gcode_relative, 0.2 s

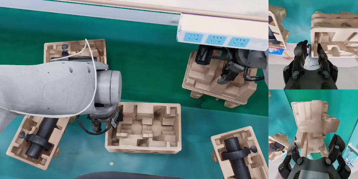R 576 -238 191, 17 16 -97, 97 -18 14, 111. L 343 102 190, -15 -2 -99, 9 -100 0, 30. Camera 186 2 1042, 31 4 -95, 12 -99 0

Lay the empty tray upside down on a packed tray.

T1 G91 G1 X-1.0 Y0.4 Z11.0 A-0.2 B-0.4 C0.6 S120.6
T2 G91 G1 X0.0 Y0.0 Z0.0 A0.0 B0.0 C0.0 S17.1
